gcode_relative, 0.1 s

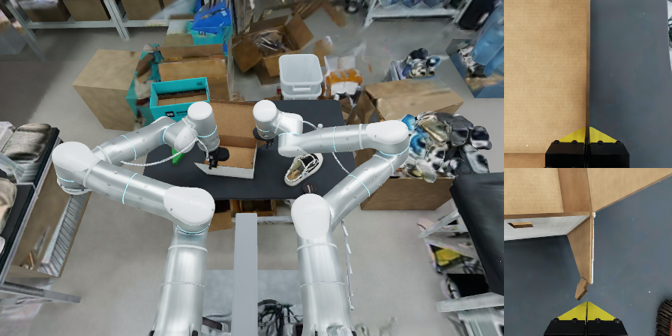R 786 -96 86, 33 -9 -94, 91 -26 34, 0. L 632 205 87, 0 0 -100, -99 13 0, 2. Camera -117 -18 1266, 53 2 -85, 0 -100 -2

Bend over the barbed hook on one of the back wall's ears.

T1 G91 G1 X0.4 Y0.4 Z-1.6
T2 G91 G1 X0.0 Y0.0 Z0.0 A0.0 B0.0 C0.0 S0.0
